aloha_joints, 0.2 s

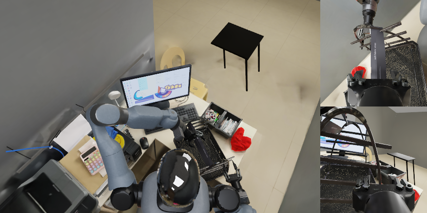R joints -138 74 60 128 22 26 -14, 243 -345 183, 97 13 -22, 17 -97 20, 51. L joints 109 73 -78 -112 -41 -18 20, 317 -159 289, -14 -65 -74, -31 74 -60, 77. Camera -118 44 1400, 52 3 -85, 5 -100 -1
[1.907, 1.270, -1.365, -1.946, -0.717, -0.318, 0.356, 0.74, -2.412, 1.288, 1.043, 2.230, 0.390, 0.448, -0.248, 0.50]

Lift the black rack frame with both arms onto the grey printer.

[1.921, 1.287, -1.367, -1.941, -0.714, -0.307, 0.342, 0.36, -2.391, 1.262, 1.026, 2.226, 0.385, 0.440, -0.218, 0.11]
